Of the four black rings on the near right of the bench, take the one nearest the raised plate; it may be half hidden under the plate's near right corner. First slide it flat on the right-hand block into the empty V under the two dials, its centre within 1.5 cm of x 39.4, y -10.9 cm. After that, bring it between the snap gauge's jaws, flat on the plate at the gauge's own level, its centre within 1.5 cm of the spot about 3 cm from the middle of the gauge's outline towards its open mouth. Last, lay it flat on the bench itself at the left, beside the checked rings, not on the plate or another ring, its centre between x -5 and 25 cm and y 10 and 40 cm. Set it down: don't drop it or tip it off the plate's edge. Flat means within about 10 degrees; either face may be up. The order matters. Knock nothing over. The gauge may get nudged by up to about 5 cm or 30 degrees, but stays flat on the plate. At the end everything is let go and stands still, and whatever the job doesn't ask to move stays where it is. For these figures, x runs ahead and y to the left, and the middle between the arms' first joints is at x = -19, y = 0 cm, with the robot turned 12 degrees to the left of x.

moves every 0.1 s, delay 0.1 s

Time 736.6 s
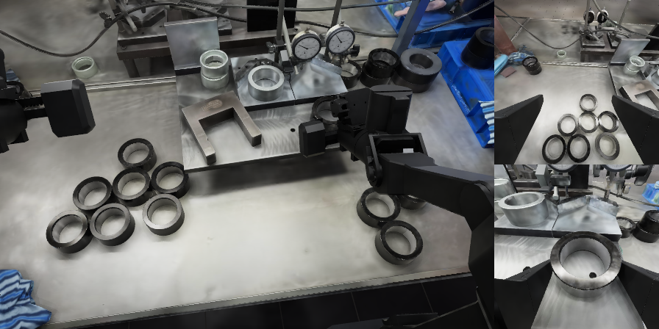C557 R543634365477550583596500527081 L429588330488562578599499517086

R500498501
R499498501
R499498501
hold
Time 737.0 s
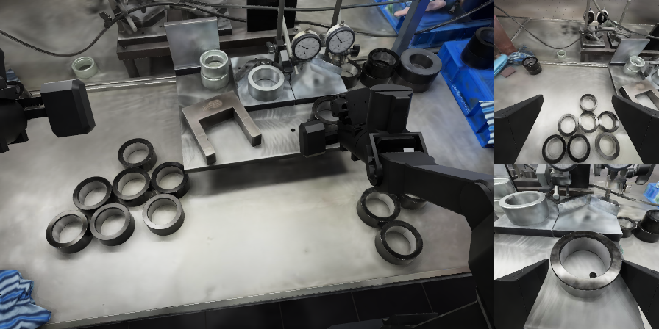C557 R543634365476550583596500527086 L429588330488562578599499517086

R501499501493500498500
R500499501485500496500
R500499500480501494500
R499500499480500494500
R500499500481500495500
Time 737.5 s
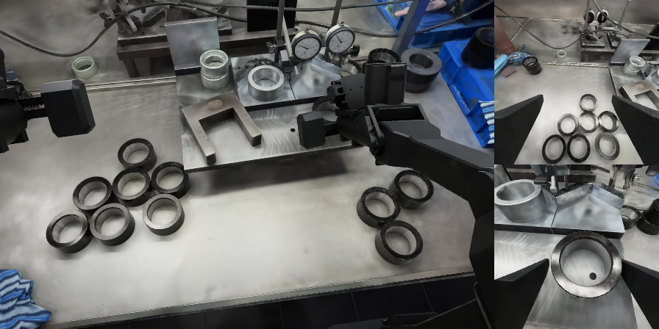C557 R543634365480567571596500527086 L429588330488562578599499517086

R500500500480500495500
R500500500480500494500
R500499500481500494500
R500500500480500494500
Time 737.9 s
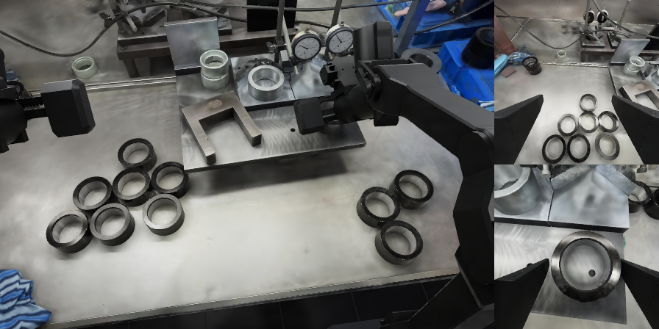C557 R543633365485585550596501527086 L429588330488562578599499517086

R500500500480500494500
R500500500488500497473
R500500500497500499473
R499501500500500500486
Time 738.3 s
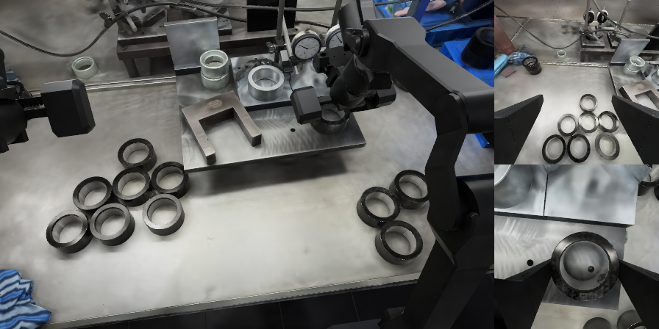C557 R543633365491595531596500527072 L429588330488562578599499517086

R500501500500500500489
R500500500500499500489
R500501500500500500489
R500492499
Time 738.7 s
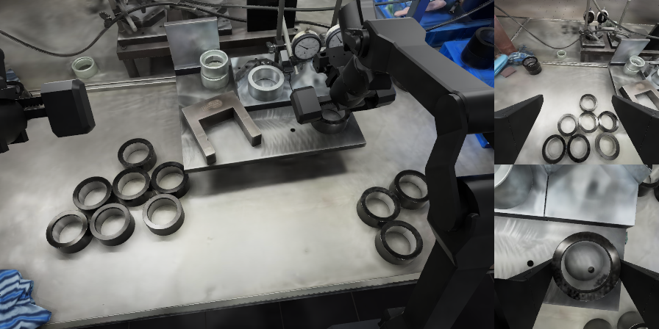C557 R543633366491594532596500527071 L429588330488562578599499517086

R500485497
R501470495
R501459493
R501471496
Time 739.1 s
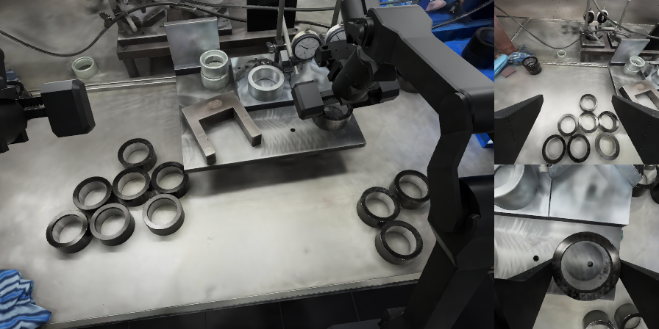C557 R543627364491595530596500527071 L429588330488562578599499517086

R500488499
R500498501
R499498501
R499497500
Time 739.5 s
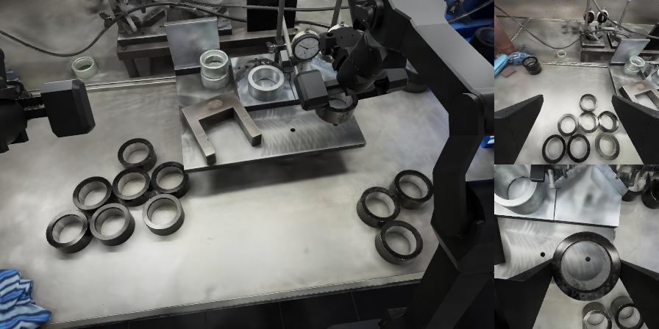C557 R544622363491595531596500527071 L429588330488562578599499517086

R500497500
R500498500
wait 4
R497500500500498500490
R490501498500492499490
R479501495499484499490
R469502491498477499490
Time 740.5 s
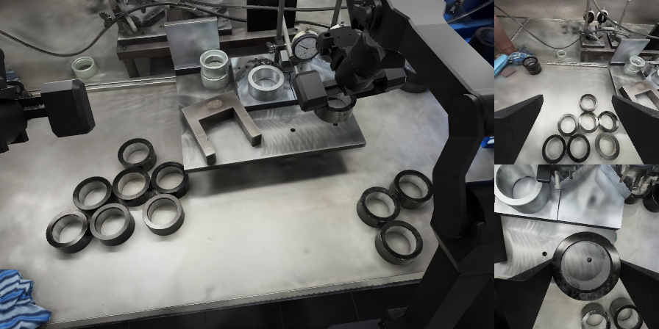C557 R541621363490595530594499533071 L429588330488562578599499517086

R461502486498472498490
R457502483499467498490
R454502480499464499490
R453502477499462500490
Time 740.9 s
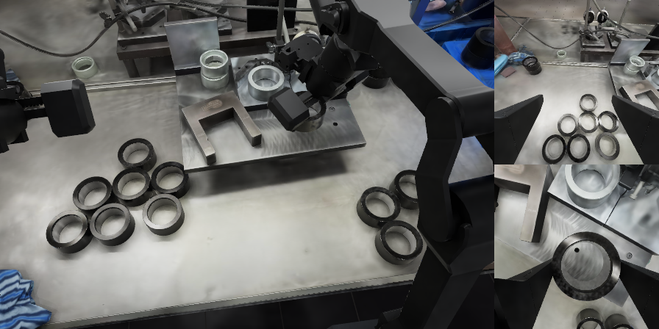C557 R526622358480596522573499568071 L429588330488562578599499517086

R454502475499462500490
R456501474500463500490
R460500473501466501490
R466500475501469502490
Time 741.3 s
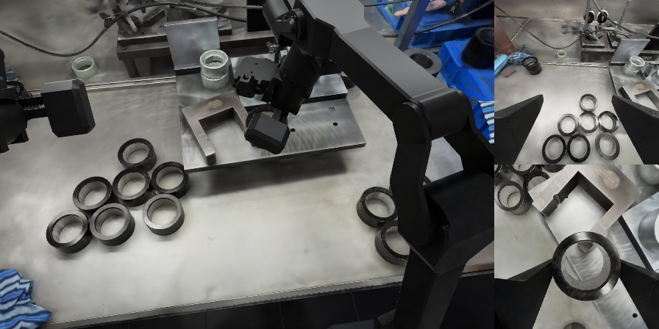C557 R508622348471595508530501595071 L429588330488562578599499517086

R473500478500474502490
R480500483500481501490
R488500489500489501490
R495500496500496501490
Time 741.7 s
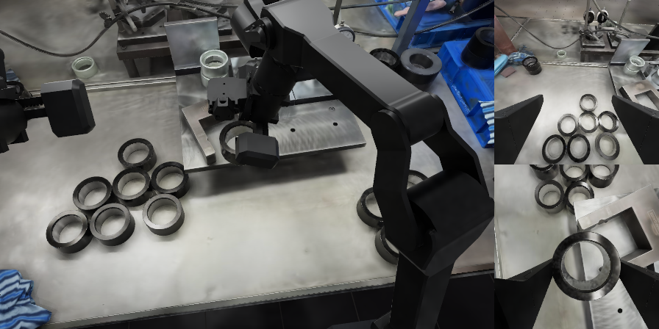C557 R497622340468595499497501600071 L429588330488562578599499517086

hold
hold
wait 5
R500506501
R500512501
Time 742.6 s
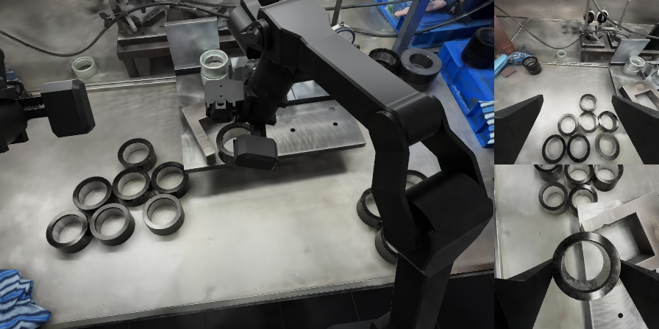C557 R497623339467594498495501600071 L429588330488562578599499517086

R500515501
R500514501
R500514501500501500490
R499512502
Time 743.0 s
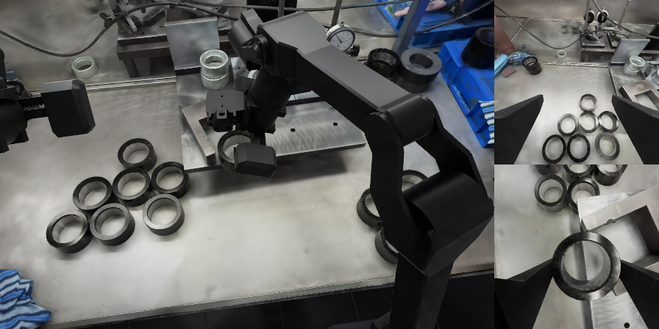C557 R497629340467594497495501600071 L429588330488562578599499517086

R499512503
R497508506
R496505508
R495501510
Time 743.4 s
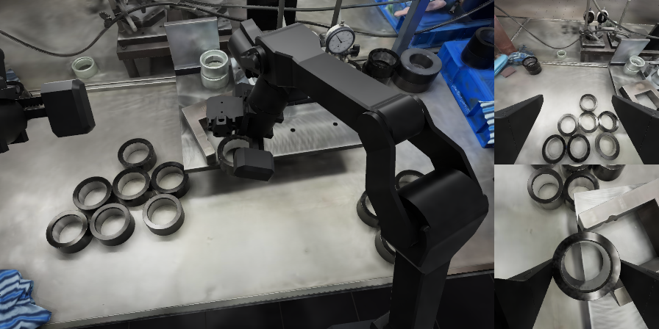C557 R496633341467594498496501600071 L429588330488562578599499517086

R495500510
R496500509
R497500508
R497500507
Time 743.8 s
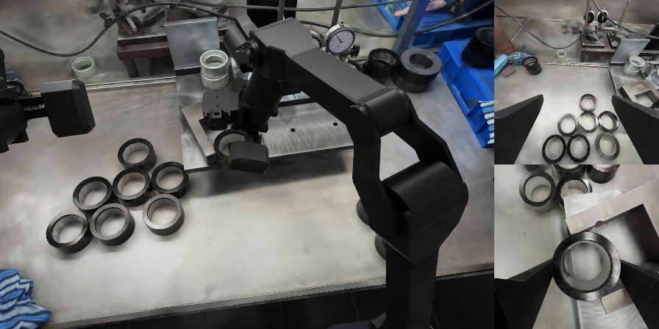C557 R494633344467594498496501600071 L429588330488562578599499517086

R497500506
R497499505
R497499506
R498500505
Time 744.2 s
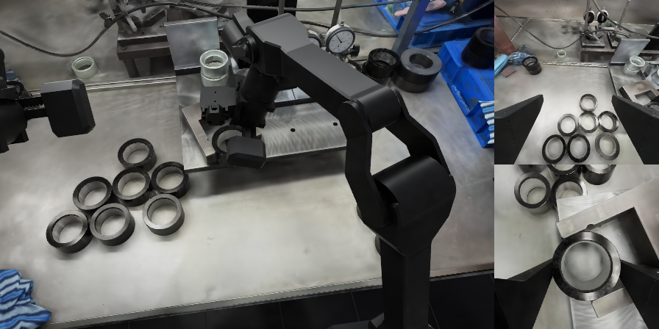C557 R493633347467594498496501600071 L429588330488562578599499517086

R498501505
R498500505
R498500504
R498501504
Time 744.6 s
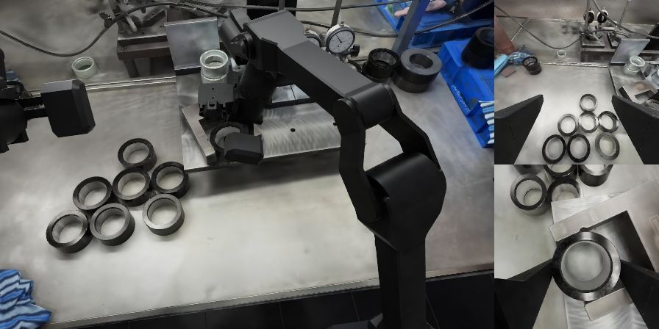C557 R492633349467594498496501600071 L429588330488562578599499517086

R498500503
R498501503
R499501504
R498502505
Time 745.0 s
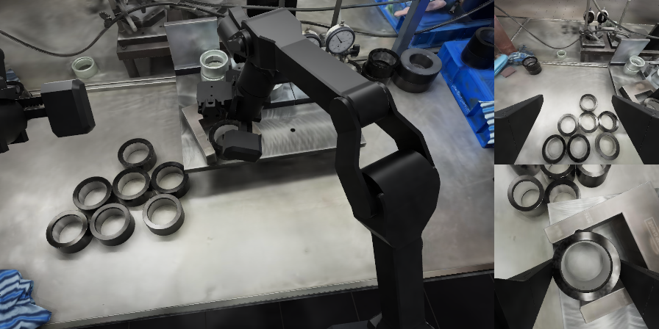C557 R492633350467594498496501600071 L429588330488562578599499517086

R498502505
R498501504
R500501502
hold
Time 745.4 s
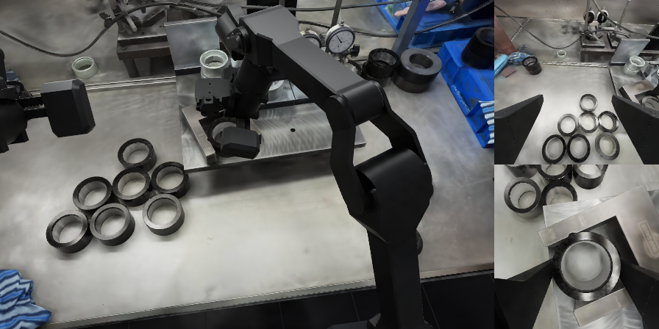C557 R491633352467594498496501600071 L429588330488562578599499517086

hold
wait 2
R501495498
R502489497
R508476484
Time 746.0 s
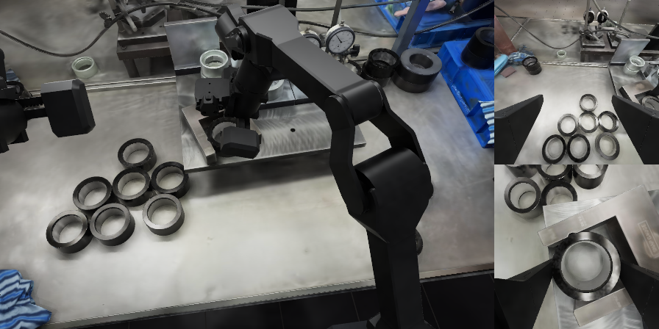C557 R491633352467594497496501600071 L429588330488562578599499517086

R514466473
R515467471
R512473475
R511477476
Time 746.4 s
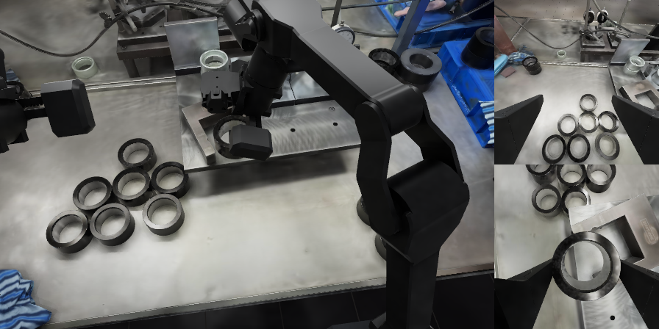C557 R496621343467594498496501600071 L429588330488562578599499517086

R511477476
R507485485
R503494495
hold
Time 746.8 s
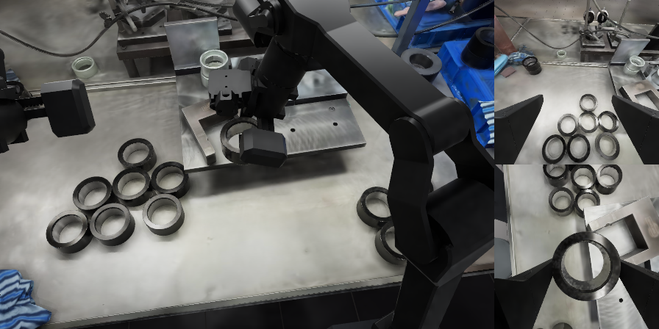C557 R499614336467594498496501600071 L429588330488562578599499517086

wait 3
R497501499
R492505496500502499490
R483513491500503498490
R475519486500505498490
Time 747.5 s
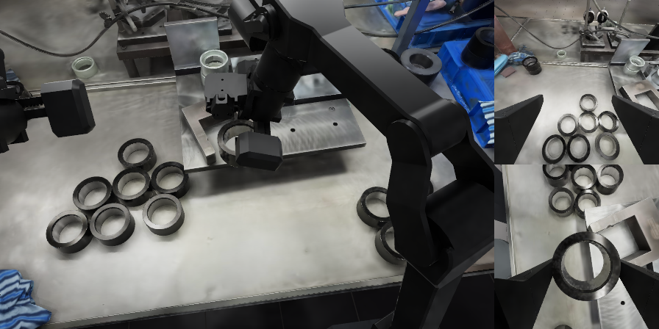C557 R497616334468595498498501600071 L429588330488562578599499517086

R470524480500506499490
R468528475499508499490
R467531469500508499490
R468532465500509500490
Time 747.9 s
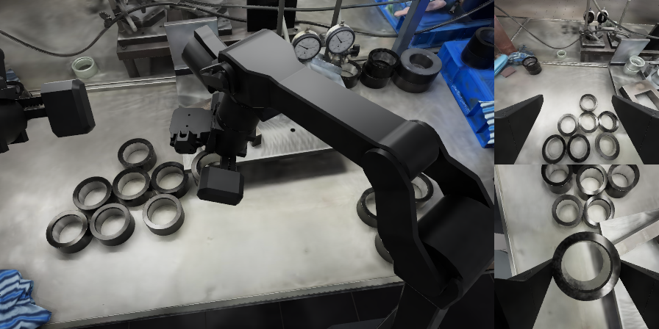C557 R485626325471596501506501600071 L429588330488562577599499517086

R471532462500509501490
R474530461500509501490
R479527461500509502490
R484524464500508502490
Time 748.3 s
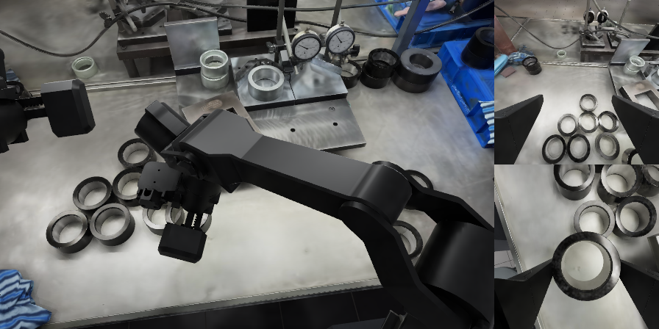C557 R474639310471595505518500598071 L429588330488562577599499517086

R489520469500506502490
R494515477500505502490
R497509486500503502490
R499503495
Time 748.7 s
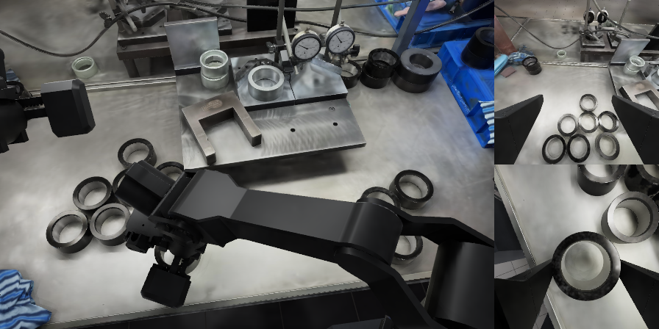C557 R470646298469595508526501596071 L429588330488562577599499517086

hold
hold
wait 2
R500505502
R500511503
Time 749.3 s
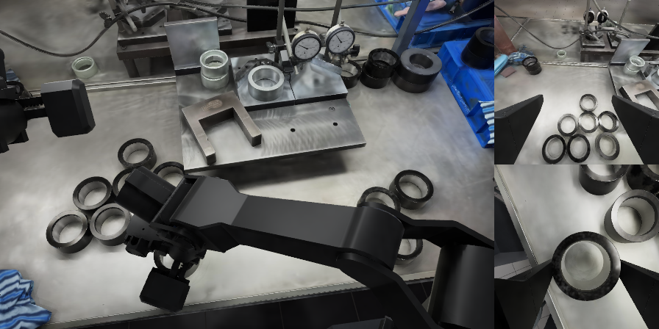C557 R470646297468594508527501596071 L429588330488562577599499517086

R501515503
R501516503
R500512502
R501510501
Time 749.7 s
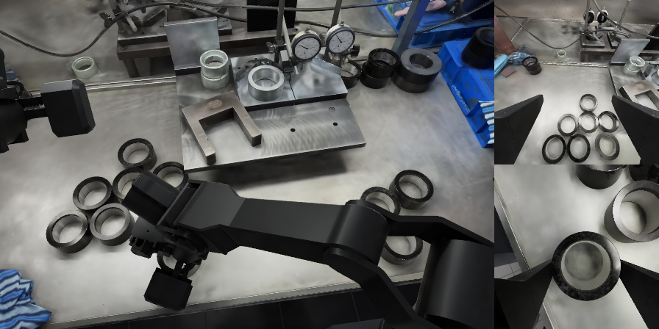C557 R470652298468594509527501596071 L429588330488562577599499517086

R501509500500500499490
R502507500500500499516
R501503500500500499516
R501502499500500499512
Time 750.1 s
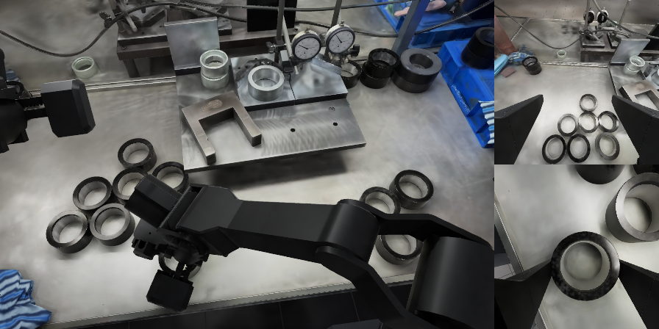C557 R470654299468594509527500596081 L429588330488562577599499517086

R501502499
R502503499
R502503500
R501503499
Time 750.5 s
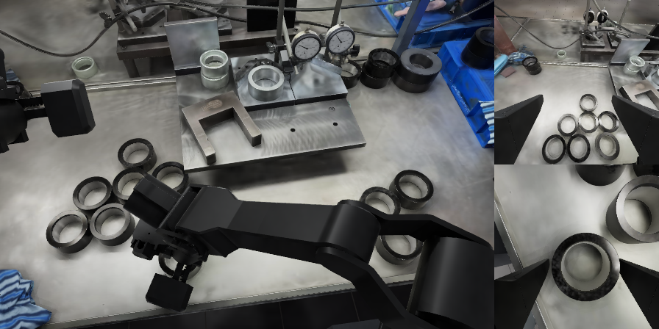C557 R470654299468594509527500596085 L429588330488562577599499517086

R504493498
R506483498
R512467497
R516457496
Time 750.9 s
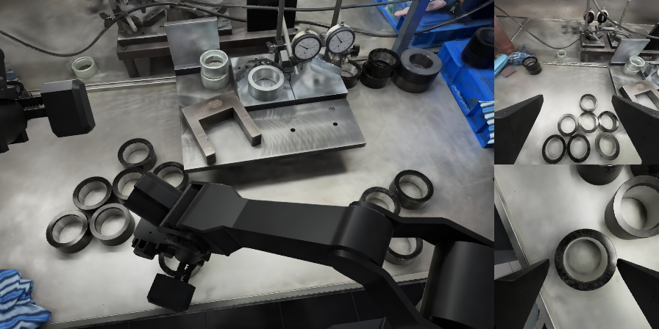C557 R472649298469595509527500596085 L429588330488562577599499517086

R510470497
R503490499
hold
hold
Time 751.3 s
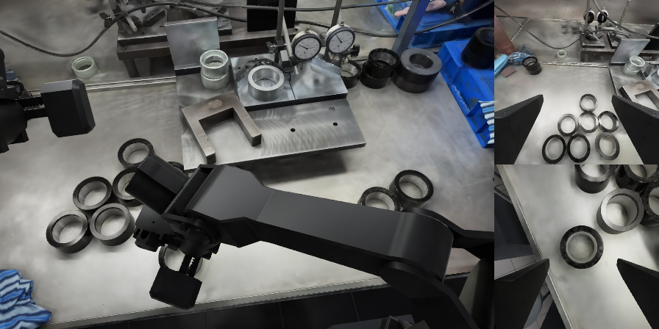C557 R475640297469594509528500596085 L429588330488562577599499517086

hold
hold
hold
hold
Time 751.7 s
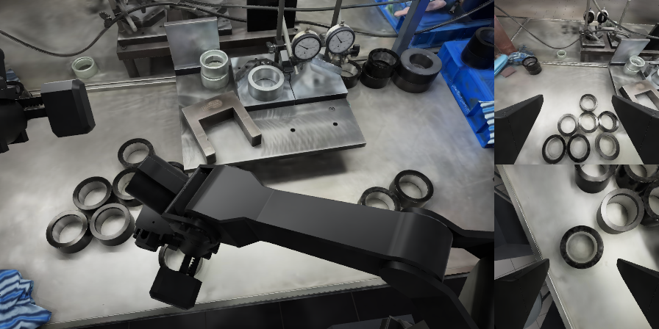C557 R475640297469594509528500596085 L429588330488562577599499517086

hold
hold
hold
hold
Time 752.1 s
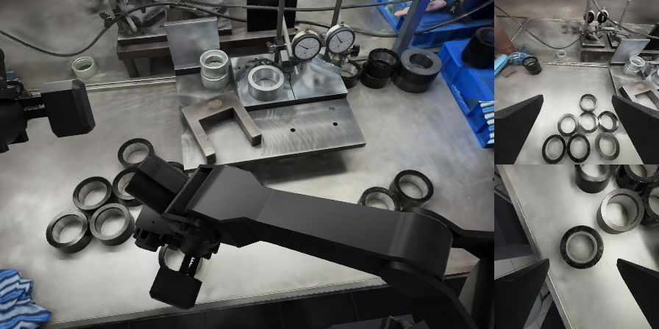C557 R475640297469594509528500596085 L429588330488562577599499517086

hold
hold
hold
hold
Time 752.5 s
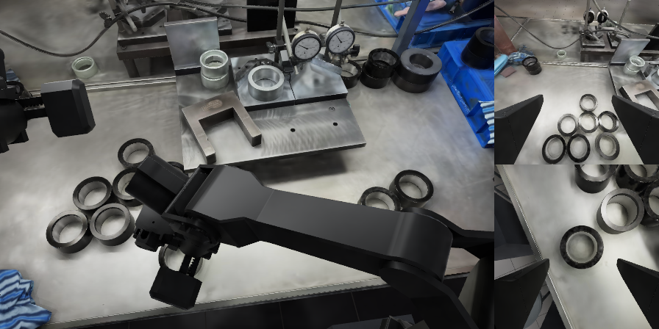C557 R475640297469594509528500596085 L429588330488562577599499517086

done
